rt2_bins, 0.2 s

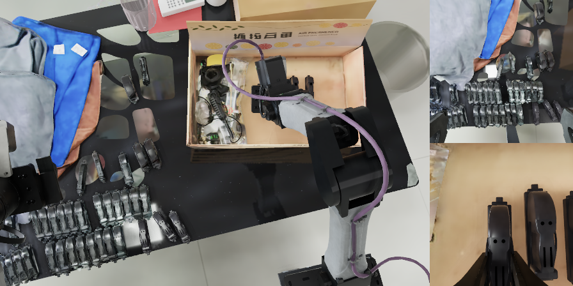R 464 -213 25, 47 -11 -88, -20 -98 2, 17. L 282 275 364, 48 -1 -88, 1 -100 1, 90. Camera 96 5 1005, 27 -6 -96, -21 -98 0

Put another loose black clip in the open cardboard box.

0 128 128 128 128 128 128 177 128 128 128 128 128 128 0
